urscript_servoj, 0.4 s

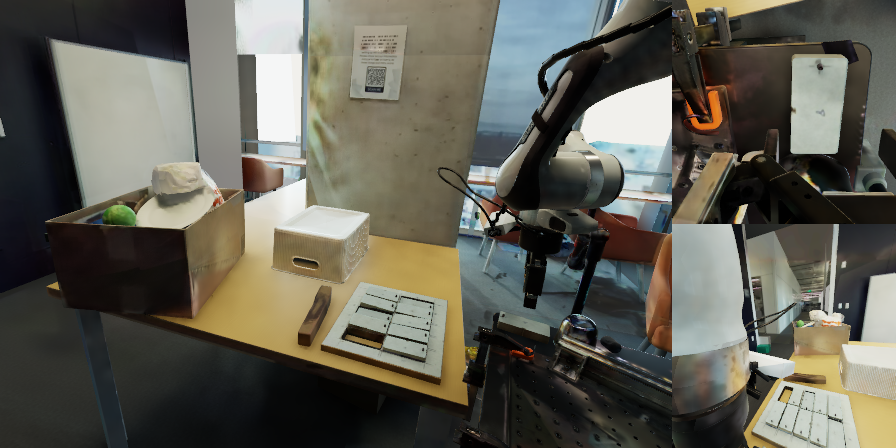R joints 49 19 -78 -157 39 153 116, 285 -232 201, -6 0 -100, 0 -100 0, 75. Camera 352 525 559, 46 -83 -32, -86 -50 5
servoj([0.8586, 0.3354, -1.3598, -2.7434, 0.6811, 2.6641, 2.0178])
rq_move(39)

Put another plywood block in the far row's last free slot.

servoj([0.5709, 0.3685, -1.0364, -2.7162, 0.8252, 2.7400, 1.9247])
rq_move(38)
